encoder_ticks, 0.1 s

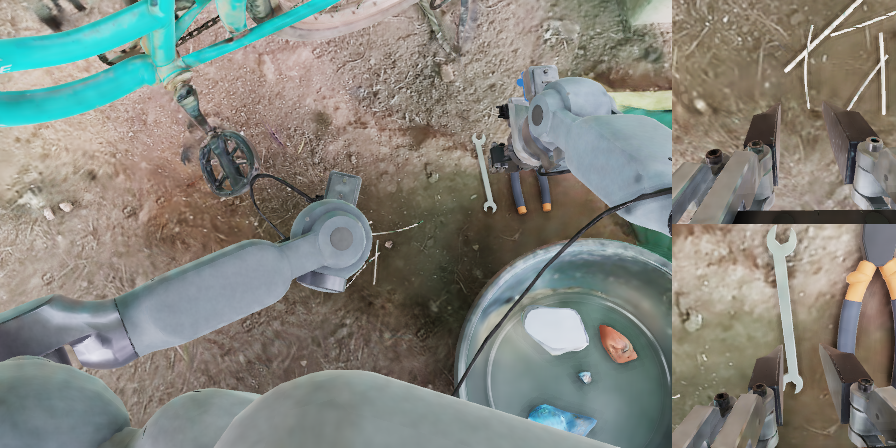R joints 4 77 -91 45 116 -40 8, 540 -101 57, 5 10 -99, 39 -92 -7, 26. L joints 55 -63 19 -98 -95 36 -75, 322 125 81, 15 6 -99, 8 -100 -5, 27. Camera 100 46 1192, 23 7 -97, 29 -96 0
2091,2929,1012,2562,3368,1589,2143,26,2676,1336,2262,939,964,2457,1192,27

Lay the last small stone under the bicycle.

2136,2891,993,2643,3406,1593,2166,27,2611,1332,2319,972,920,2453,1196,28
